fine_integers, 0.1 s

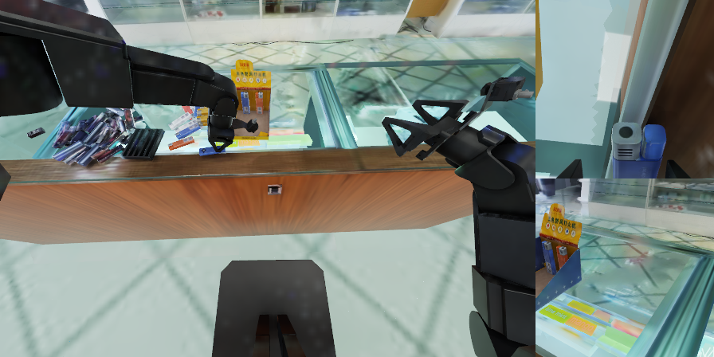R 511 -261 197, 85 52 -8, 53 -85 0, 99. L 583 182 24, -6 33 -94, -98 -19 -1, 42. Base. Camera 221 28 438, 50 -1 -87, -1 -100 0
51102,-26075,19735,-19940,-5625,-18318,9929,58342,18168,2437,-22375,18345,3812,4193,0,0,0

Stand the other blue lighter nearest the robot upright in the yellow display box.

51106,-26078,19723,-19941,-5621,-18317,9923,58039,18184,2013,-22349,18392,3939,4284,0,0,0
